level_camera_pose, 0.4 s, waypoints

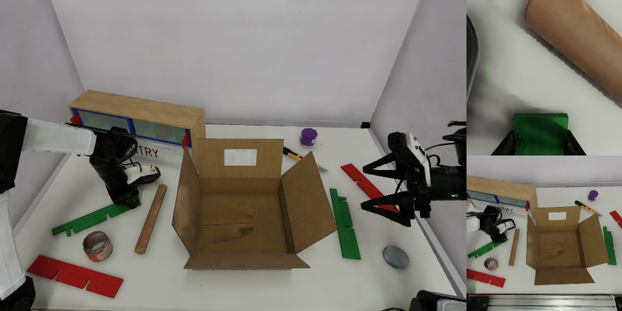R 266 404 365, -85 42 31, -35 -1 -94, 95. L -286 664 534, 14 99 9, 53 0 -84, 43. Camera 678, 1 67 74, 100 -2 0
R567601341415542531465499406095 L428666383514599509553500416043

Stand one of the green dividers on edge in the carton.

L429655381516599505555496417032
